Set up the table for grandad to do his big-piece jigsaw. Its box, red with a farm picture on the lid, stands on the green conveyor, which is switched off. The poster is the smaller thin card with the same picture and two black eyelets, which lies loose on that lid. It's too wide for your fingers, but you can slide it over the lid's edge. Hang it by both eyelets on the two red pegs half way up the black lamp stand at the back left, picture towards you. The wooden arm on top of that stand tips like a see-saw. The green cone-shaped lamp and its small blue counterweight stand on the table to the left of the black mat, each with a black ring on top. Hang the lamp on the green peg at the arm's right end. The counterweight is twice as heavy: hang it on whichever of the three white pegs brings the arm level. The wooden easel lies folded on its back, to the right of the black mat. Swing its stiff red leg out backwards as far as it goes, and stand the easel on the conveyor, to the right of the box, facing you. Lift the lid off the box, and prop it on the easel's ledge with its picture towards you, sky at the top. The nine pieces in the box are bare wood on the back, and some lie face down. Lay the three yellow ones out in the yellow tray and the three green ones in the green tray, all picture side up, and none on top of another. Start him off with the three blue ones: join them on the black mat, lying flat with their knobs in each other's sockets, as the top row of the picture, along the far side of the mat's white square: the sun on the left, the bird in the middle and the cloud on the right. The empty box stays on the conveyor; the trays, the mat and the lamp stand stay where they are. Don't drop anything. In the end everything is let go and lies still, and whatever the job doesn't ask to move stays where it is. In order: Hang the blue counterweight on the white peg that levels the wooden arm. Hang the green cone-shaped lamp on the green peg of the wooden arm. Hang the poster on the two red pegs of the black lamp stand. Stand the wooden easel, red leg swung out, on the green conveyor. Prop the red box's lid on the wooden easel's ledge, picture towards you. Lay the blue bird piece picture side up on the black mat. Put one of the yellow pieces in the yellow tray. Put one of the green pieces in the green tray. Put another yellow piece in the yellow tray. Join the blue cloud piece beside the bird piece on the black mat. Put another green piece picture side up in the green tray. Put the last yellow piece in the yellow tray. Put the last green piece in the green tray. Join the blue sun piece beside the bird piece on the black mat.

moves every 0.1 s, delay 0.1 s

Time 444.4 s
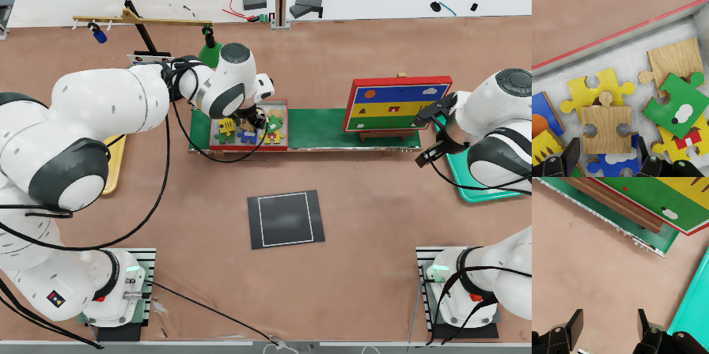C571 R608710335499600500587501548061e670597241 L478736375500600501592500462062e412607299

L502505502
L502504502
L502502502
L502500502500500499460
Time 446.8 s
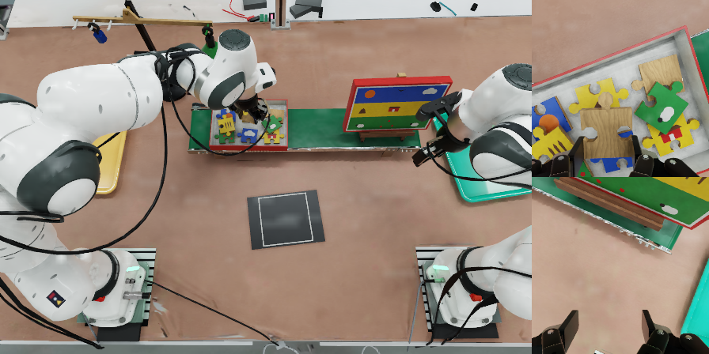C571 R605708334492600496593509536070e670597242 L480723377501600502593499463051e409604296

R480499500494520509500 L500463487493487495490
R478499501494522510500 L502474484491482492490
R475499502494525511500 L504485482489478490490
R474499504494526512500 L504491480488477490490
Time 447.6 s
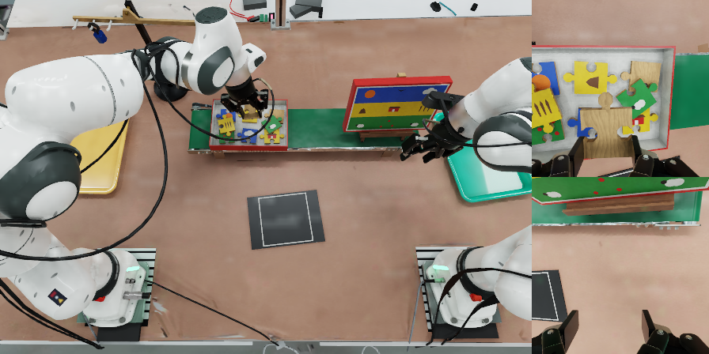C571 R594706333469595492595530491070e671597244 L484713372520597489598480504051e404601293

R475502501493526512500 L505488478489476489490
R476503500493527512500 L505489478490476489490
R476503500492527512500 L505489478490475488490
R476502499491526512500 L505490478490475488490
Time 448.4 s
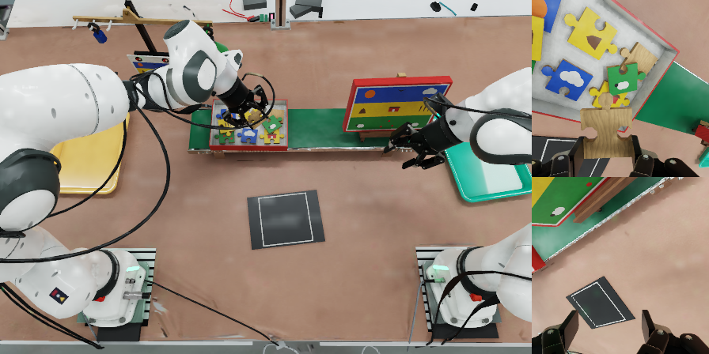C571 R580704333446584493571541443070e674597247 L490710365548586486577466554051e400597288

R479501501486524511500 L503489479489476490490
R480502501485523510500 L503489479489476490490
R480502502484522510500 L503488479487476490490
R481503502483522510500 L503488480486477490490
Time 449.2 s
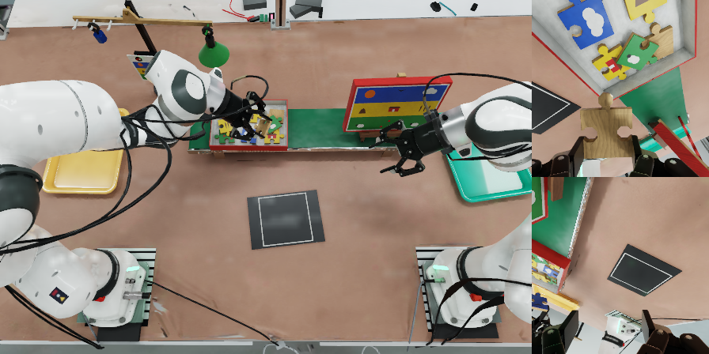C571 R566701331425565491534527410070e676598256 L496707357570571492536475590051e397594283

R484505506482520507500 L504487480479484490490
R484504506481520507500 L505486479478485489490
R484504507480520507500 L505485479477487488490
R483504507480519507500 L505485479476488488490
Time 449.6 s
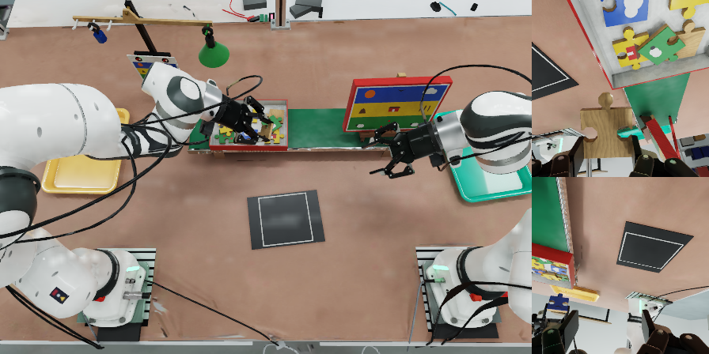C571 R560700330418556492519513403070e676597261 L498705354577564491521489597051e396594283

R484505508479518507500 L505485479475489488490
R484506508479517507500 L505486480475489488490
R484507508478516506500 L506487481475490487490
R483507506478515507500e477491519 L506488482475490487490
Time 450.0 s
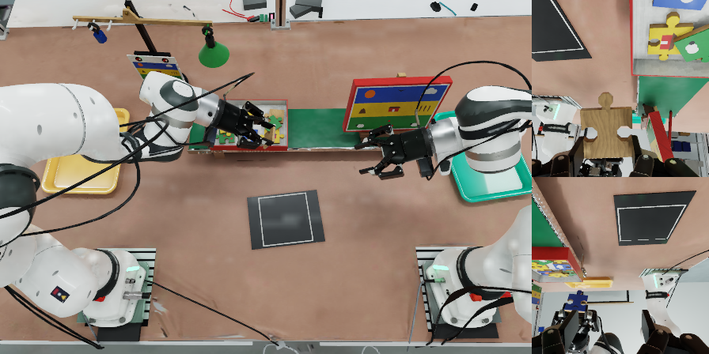C571 R554699330411545494503493400070e676597267 L501703350584552486509511599051e395594283

R483506505477513507500e472490518 L507489483475490488490
R483508505477512507500 L507491485475490488490
R484510506476511506500 L508491485475490488490
R483511506475510506500 L508492486475490487490
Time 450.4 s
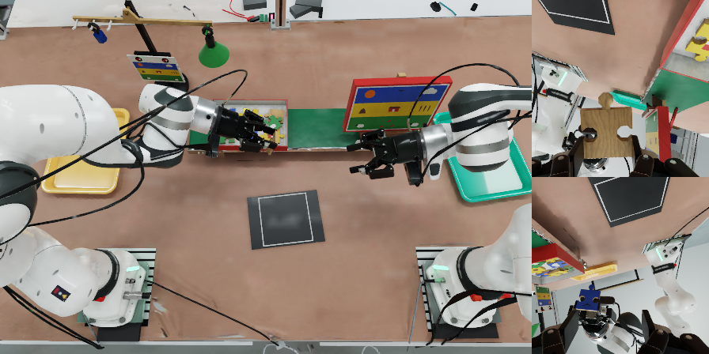C571 R547697329405532495494467406070e670596274 L503699346592537484501537593051e395594284

R483511505475509506500 L508492486474490487490
R482511505475509507500 L507492486474490487490
R483512505474508506500 L507492486474490488490
R483513505474508506500 L507492486475489488490
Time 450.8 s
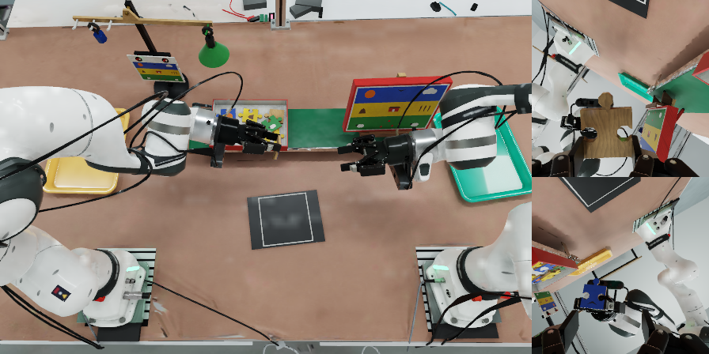C571 R541696329402521494494447416070e662594278 L505698343596524486497557582051e396595285

R483514505474507506500 L508491486475489488490
R483515505475507506500 L507491485475489487490
R483517505475507506500 L507491485475490487490
R483519505475507505500 L506492486475490487490
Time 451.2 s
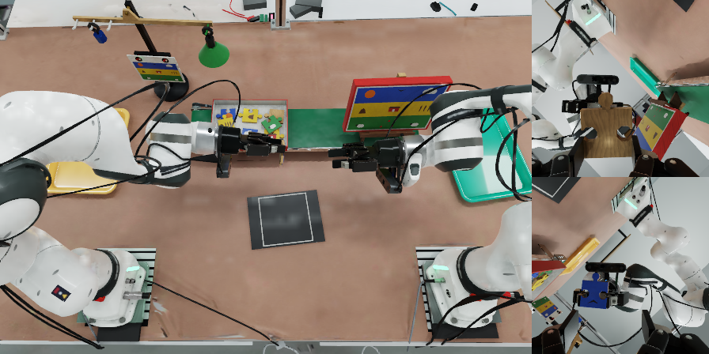C571 R534694329400505496499424435070e644592281 L509696339599509494497577563051e397595286

R480520505482505501500 L504494490482493491490
R480522504488503498500 L501496493489496494490
R481521505493503496500 L499496497494498496490
R484517506494503496500 L499495498496498497490
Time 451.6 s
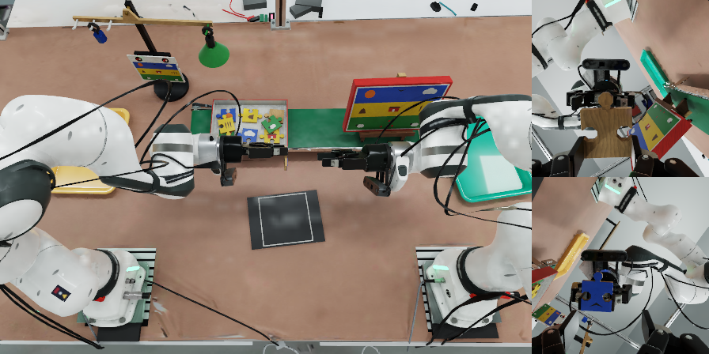C571 R526695328400500497502416446070e626592279 L510695337600504498498585552051e398596287

R489515506495503497500 L499495499497498497490
R493512507496504497500 L499495498498498497490
R495512507496504498500e485504498 L499496497499499497490
R496512507496504498500 L498498497
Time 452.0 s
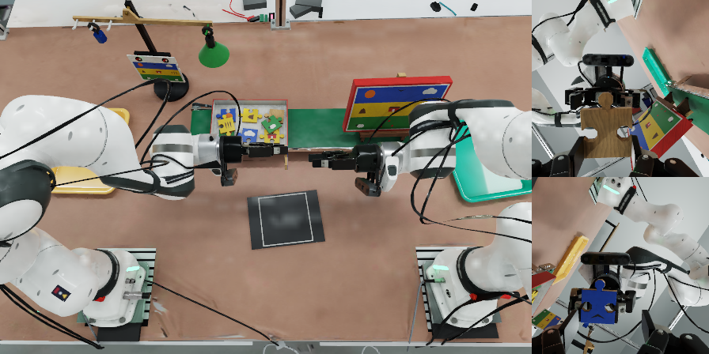C571 R522695328400500497502415448070e618593277 L510695337600501499499587550051e398596287

R496513507496504498500 L498499499
R498514509496504497500
R502514509496504497500
R504514509497504497500
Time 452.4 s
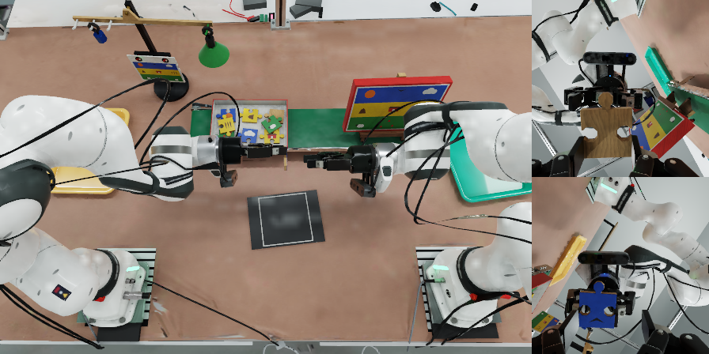C571 R518695328400499497502414449070e616593276 L509694337600500499500587549051e398596287

R506514510497505497500
R507513509497505497500
R507513509497505497500
R508513509497504497500
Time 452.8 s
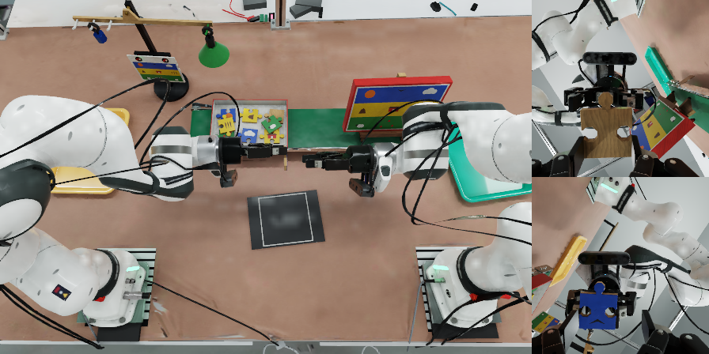C571 R518695328400499497502414449070e615594276 L509694337600500499500587550051e398596287

R507513507497504497500
R506511504498503497500
R504508501
R502503499
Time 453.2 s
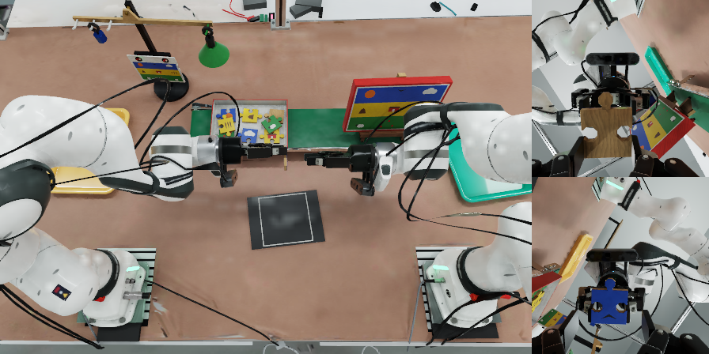C571 R520699330400502500498413451070e614594276 L509694337600500499500586550051e398596287

hold
R501498499
R500497499
R500497499
R500497499
R500497499
R500497499
R500497499
R500497499
R500497499
R500497499
R500498499
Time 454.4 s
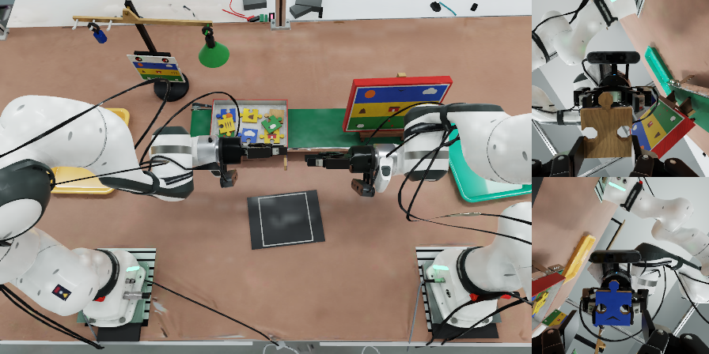C571 R520699330400503501497413451070e614594276 L509694337600500499500586550051e398596287

hold
R491500499499500500500
R482501500
R481502500
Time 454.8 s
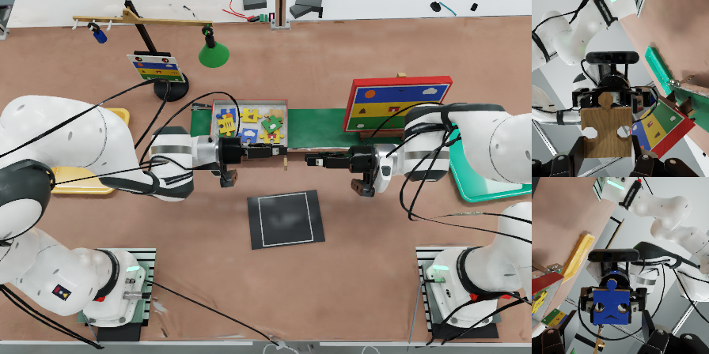C571 R519698330400502501498413452070e615594276 L509694337600500499500586550051e398596287

R477504500
R476505503499498498500
R477507504
R480509505499498497500
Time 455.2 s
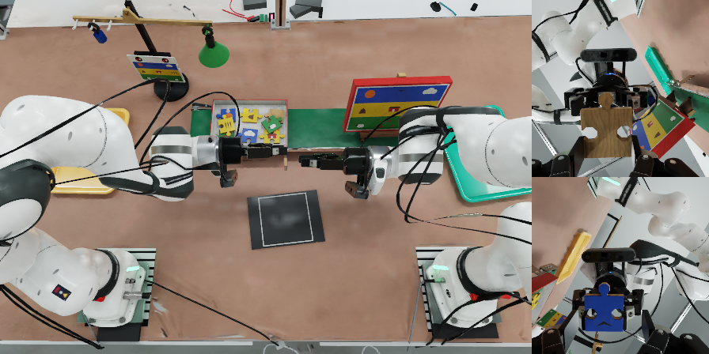C571 R515697329400500502499412453070e614594275 L509694337600500499500586550051e398596287

R482511505500498497500
R482513505500498497500
R482514505501498497500
R481514504501498497500
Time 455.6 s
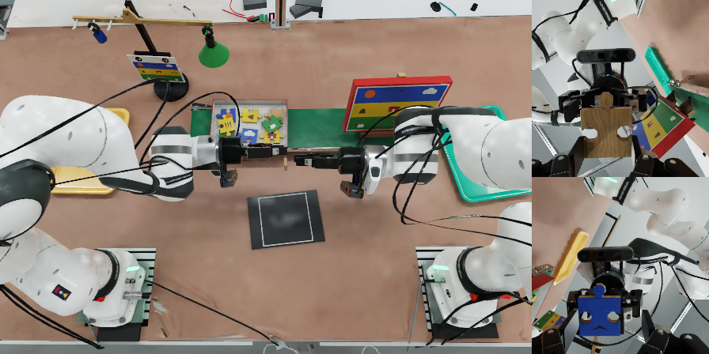C571 R512696329400500502499411454070e613594275 L509694337600500499500586550051e398596287

R481514504501498497500
R483514503501498497500
R486513504501498497500
R489513504501498497500
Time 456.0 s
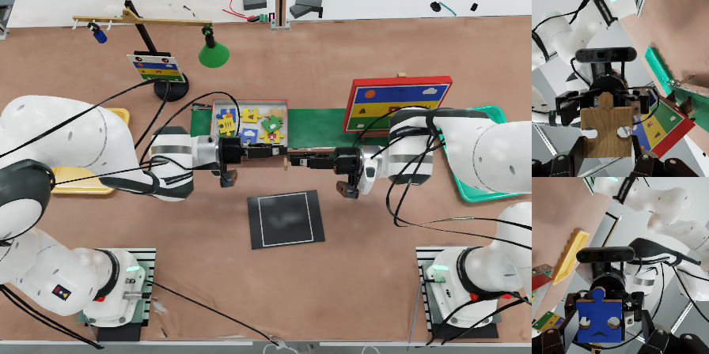C571 R509696329400500502499412453070e610595274 L509694337600500499500586550051e398596287

R491513504500498497500
R492512504500498497500
R492512504500498497500
R493513503501498497500
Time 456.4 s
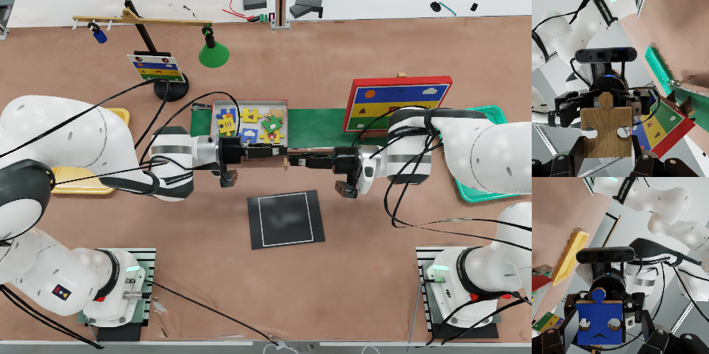C571 R508696330400500502499411454070e609596273 L509694337600500499500586550051e398596287

R495513502501498497500
R498512500501499497500
R499508499501499499460
R501503499500500500460
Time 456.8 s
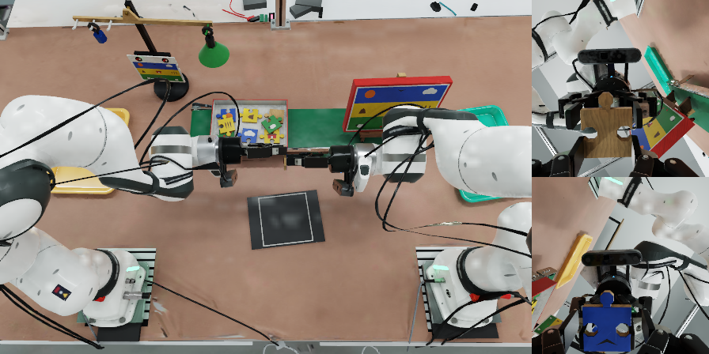C571 R506699330400503500497412453068e605597273 L509694337600500499500586550051e398596287

R503499500500500501460
R503498501500501501460
R504497501500501501460 L501499499
R504498501500501500460 L501499499
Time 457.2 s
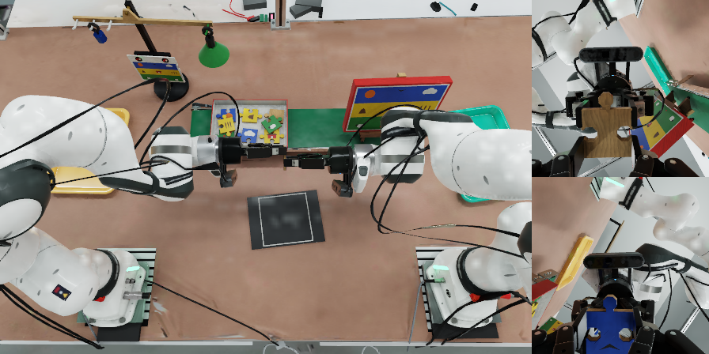C571 R506700330400503500498412453051e603598272 L509695337600501499500586550051e398596287

R504498501500501501460 L501499499
R504498501 L501499499
R503498501 L501499499
R503498501 L501499499
R503498501
R503498501
R503498501
R503498501
R503498501
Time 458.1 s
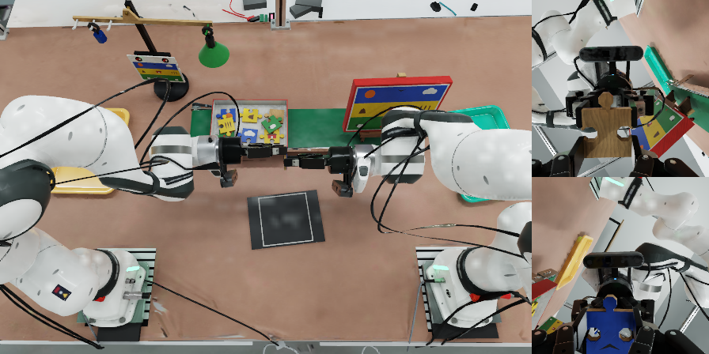C571 R506700330400502500498412453051e603598272 L509694337600500500500586550051e398596287

R503499501
R502499501
R502499501
R502499501
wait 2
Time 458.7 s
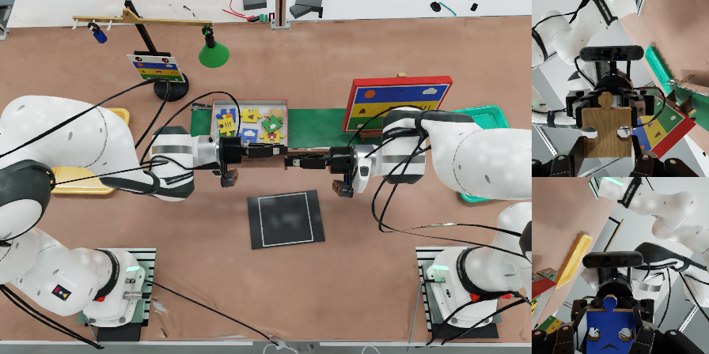C571 R506699330400502500498412453051e604598272 L510694337600500499500586550051e398596287

hold
hold
L499501499499500501514
L499501499499500501511
L499501499499500501511
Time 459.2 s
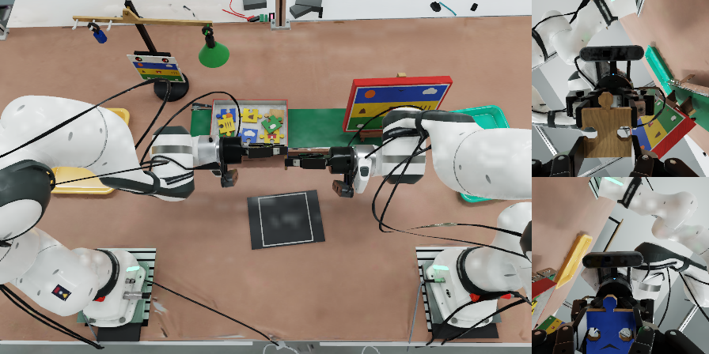C571 R506699330400502501498412453051e604598273 L510694337600500499500586550054e398596287

L498501500499500501508
R496499496 L498501501
R494499493 L498501502
R494500492 L498500502
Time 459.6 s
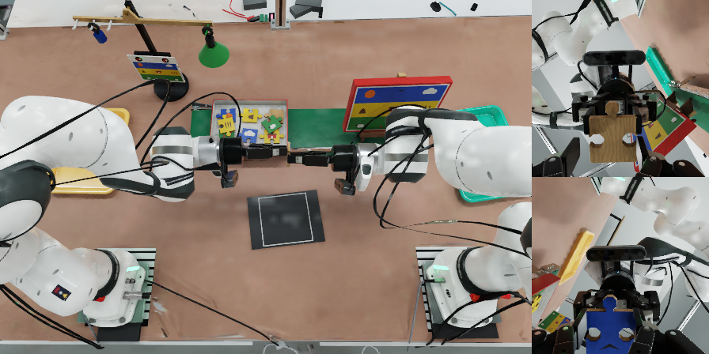C571 R508699332400502503497412453051e604597273 L510694336600500499500587550062e398596287

R494500492 L498500502
R494500493 L498500502
R496501496 L498500502
R498501499 L498500502
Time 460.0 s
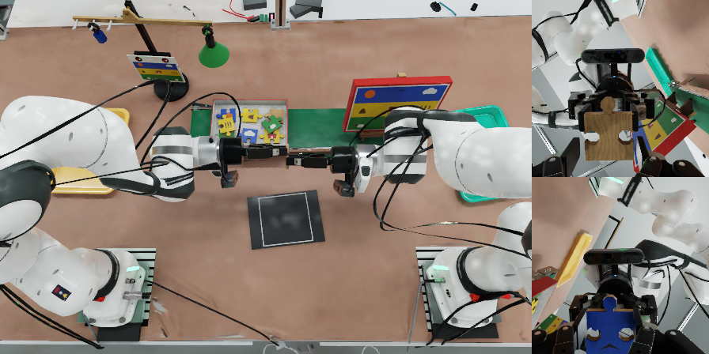C571 R507699330400501501498412453051e604597273 L510694336600500499500587549062e398596287

L483500502
R499501502 L468500502
R499501502 L455500501502500501500
L459497499
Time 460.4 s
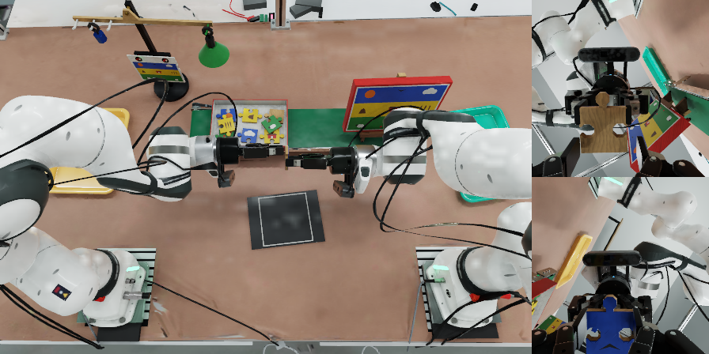C571 R507699330400502501498412453051e604597273 L504696338600502500498587550062e396595286

R514500501502499499490 L460495498505503503500
R529501500504499498490 L462496497509505506500
R538500500505499498490 L465496498510506508500
R533498499511498498490 L464498502514506512500
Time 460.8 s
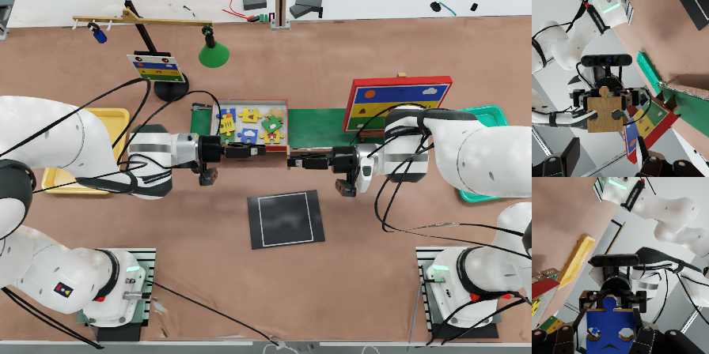C571 R511701331400505499496414449051e606597273 L493696338600507497495584554062e391593282

R522497495517497498490 L463501503517507515500
R511498493521496497490 L463502503519508517500
R505500491523495496490 L462501504520508517500
R502501491524494496490 L462502504521508518500
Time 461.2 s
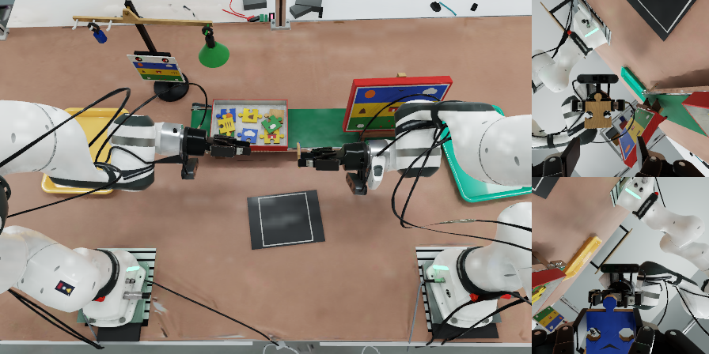C571 R516701331400508498495424435051e612595275 L483697340597522493487575565062e387590276

R500501491525494495490 L462503504521509518500
R499501493525494495490 L462503504521509518500
R499500495526494495490 L461503505521510517500
R498498495526494495490 L461504505520510517500
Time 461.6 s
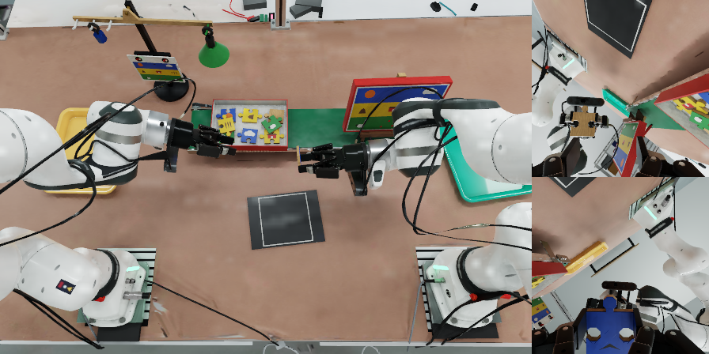C571 R516703329401515496495444417051e616593275 L472699342590542492480557580062e382589268

R499498496525494495490 L461504505520511518500
R499498495525493495490 L461504505520512518500
R499497495525493496490 L461504505519513518500
R498497496525494496490 L461503505518514518500
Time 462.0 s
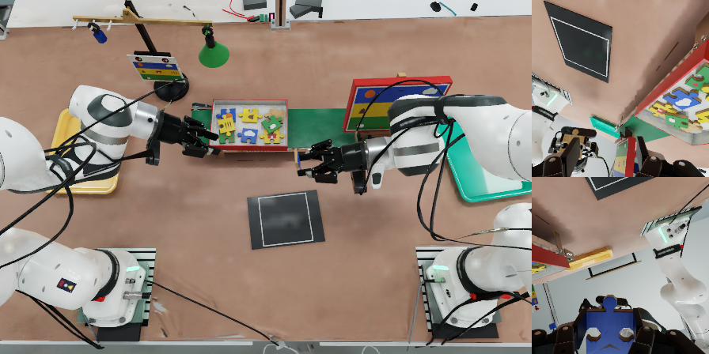C571 R515704328403524495498473404051e622592276 L459701344578563493481535592062e378588260

R498498495525494496490 L461504506516515518500
R498499494525493496490 L462504506515516518500
R497499493525492495490 L462505506514516518500
R497499494525492495490 L463505507513517519500
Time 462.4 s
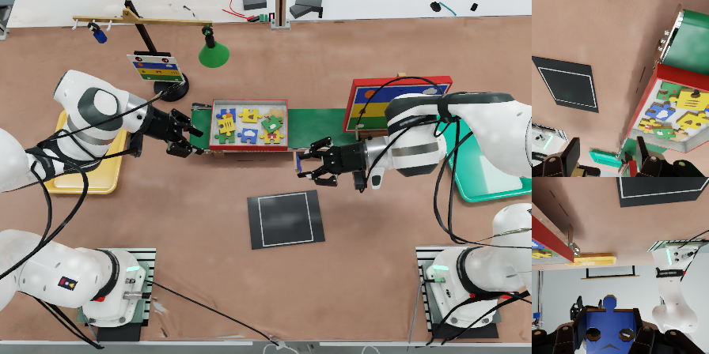C571 R516705328405531497503499400051e628591277 L447703346564577493490517598062e377588255

R496499494525491495490 L464504508512518519500
R496498493525490496490 L465503509511519519500
R496499493524490496490 L466502510510519519500
R496500493524489496490 L466502510509520519500
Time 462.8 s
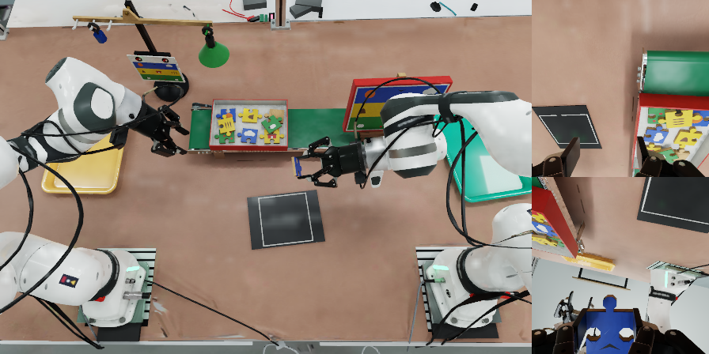C571 R515706327407537499512526404051e631591278 L435705347546589493506505600062e377588253

R496500493524489495490 L466502510508520518500
R496501494524488495490 L466502509507520518500
R495500494523487495490e499499495 L465502509507521518500
R495500494523486495490 L465502508507522519500
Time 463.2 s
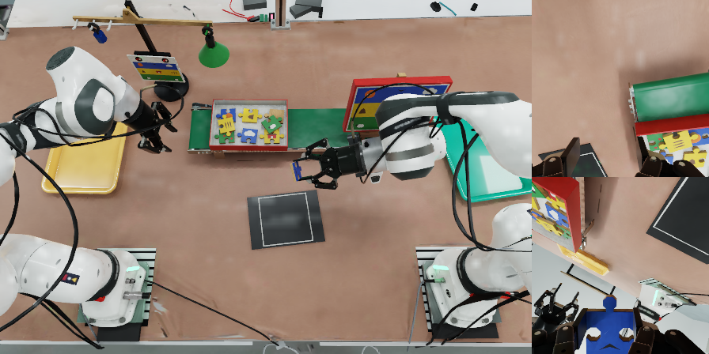C571 R515707326409542499522545414051e632591278 L425707350529596494520500598062e377588252

R496501495523486495490 L465502508507523519500
R498502496521486495490 L466501508506522518500
R498503497519487495490 L469500509506520516500
R498503497515489496490 L474500508505517513500
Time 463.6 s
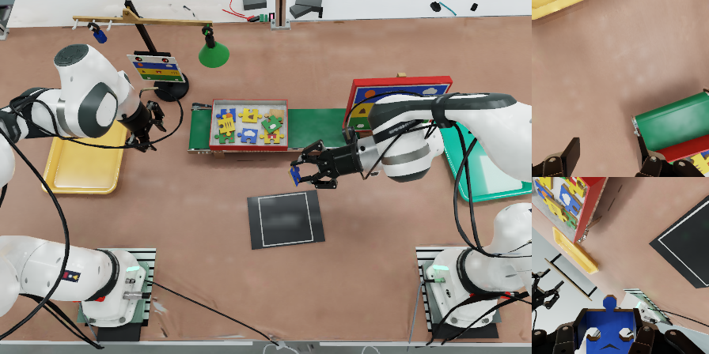C571 R514707325412548496538564433051e631591277 L413709352507600498540499591062e379588252

R498503497516488496490 L484499506503512509500
R498504496518487495490 L491499504502509505500
R498505495520486494490 L496499503501507503500
R497505494521485494490 L497498502501506502500
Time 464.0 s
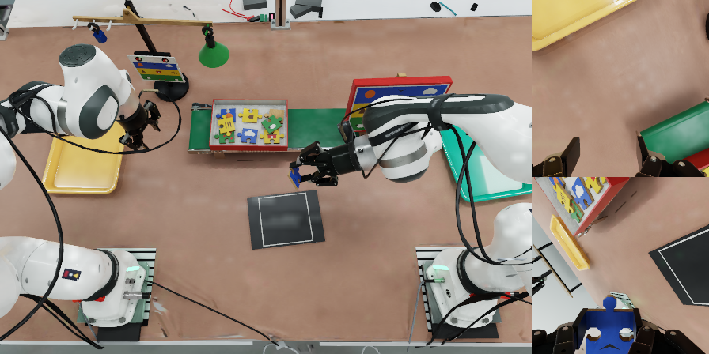C571 R514707325415552495547572448051e631591277 L410709353501600499546500589062e379588251

R497505493521484494490 L497498502501505502500
R497505493521484494490 L497498502501505502500
R497506493521484494490 L498498502501503501500
R496506492521484494490 L499499502
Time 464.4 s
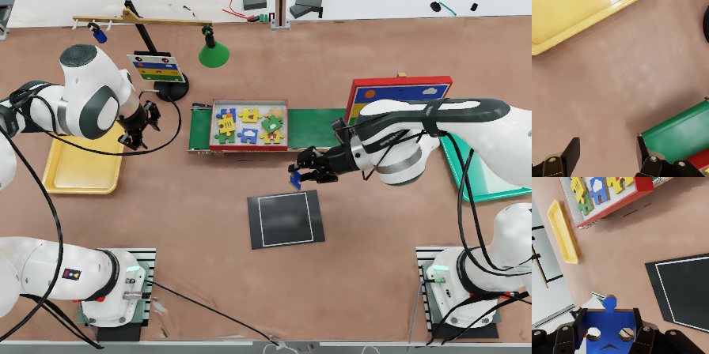C571 R513708324419559496558578477051e631590276 L409709353500600500549500587062e379588251

R496506492521484493490
R496507491520483493490
R496507491520483493490
R496508491519482494490
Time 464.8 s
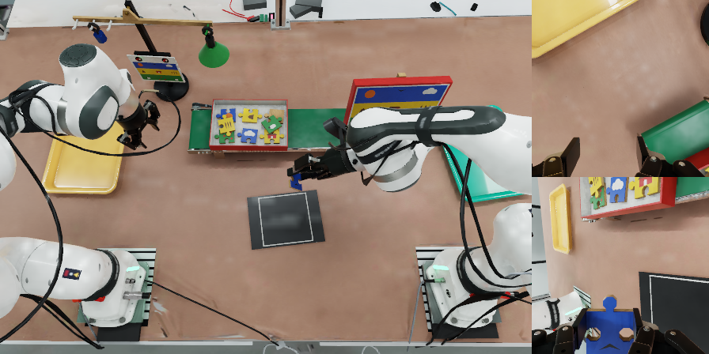C571 R513708323424565497565576505051e630590275 L409709353499600501550500587062e379588251

R496509492519481494490
R496510492518481493490
R497511493518481493490
R496512492518480493490
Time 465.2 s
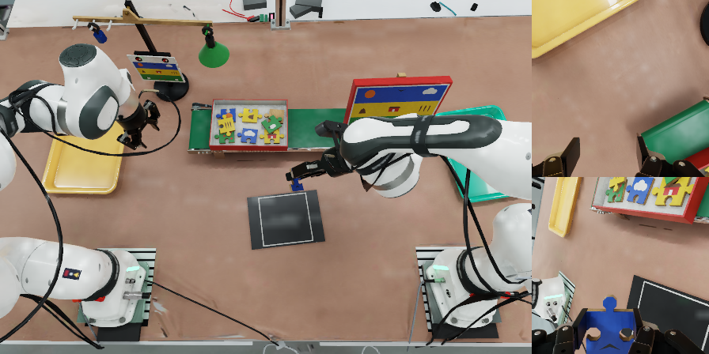C571 R512708322428569496565569532051e630590274 L409709353499600501550500587062e379588251

R496513492517479493490
R497514492517479492490
R498514494511485493490
R498514495506492494490
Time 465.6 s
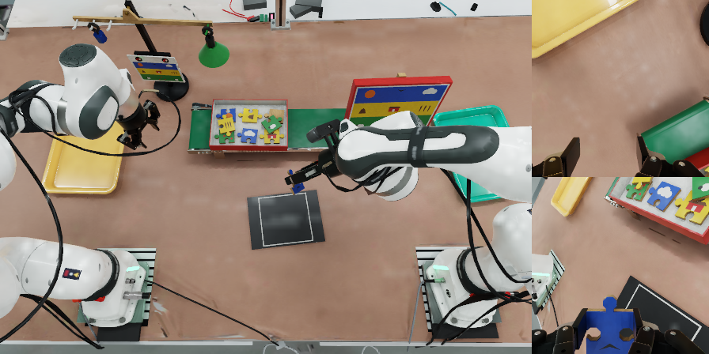C571 R511707321431573495558559556051e629590274 L409709353499600501550500587062e379588251

R499515495502496496490
R499515496501498496490
R500515496500499496490
R500515496500499496490
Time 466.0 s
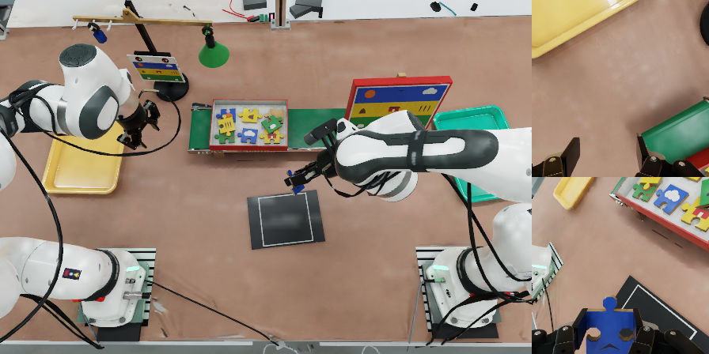C571 R511708321432573495557557559051e629590274 L409709353499600501550500587062e379588251

R499514496500499496490
R499511497499499497490
R498507498
R498502499
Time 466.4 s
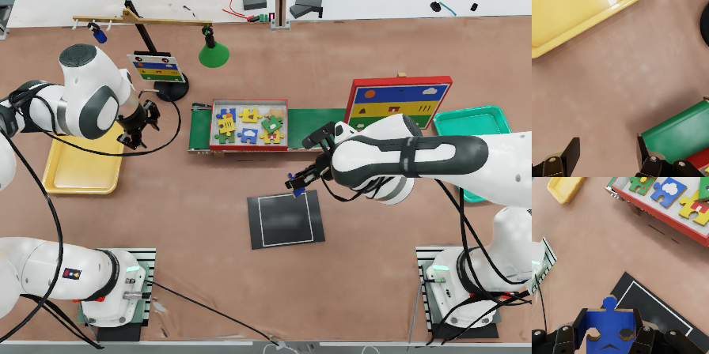C571 R511712320435576495558554560051e626591273 L409709353499600501550500587062e379588251

R498498500
R499496500
R500496500
R501497501
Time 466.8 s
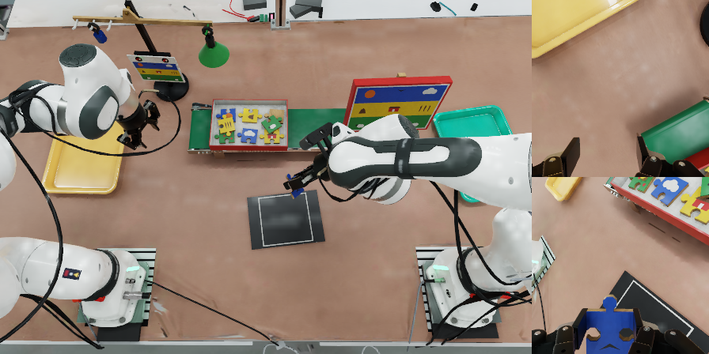C571 R510712320435576494559555560051e624591272 L409709353499600501550500587062e379588251

R502498501
R502498501
R502498500
R501498499
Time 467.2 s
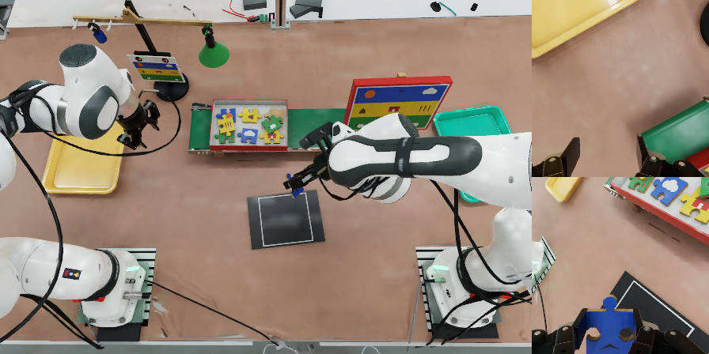C571 R511712320435576494559555559051e625591272 L409709353499600501550500587062e379588251

R501498499
R501498498
R501498498
R501498498
R501498498
R501498498
R501499499
R501501498505494498490
